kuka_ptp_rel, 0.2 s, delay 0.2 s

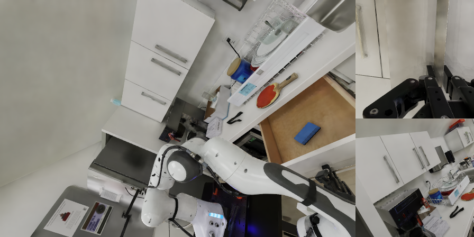R joints -54 78 -30 -100 105 77 -81, 275 -415 -119, 93 26 -27, 26 7 96, 15. Camera 4 -774 540, 48 86 -14, 30 -31 -90

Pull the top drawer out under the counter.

PTP_REL {A1 0.02, A2 0.08, A3 -0.01, A4 -0.02, A5 0.15, A6 -0.11, A7 -0.17}
GRIP(45.1)
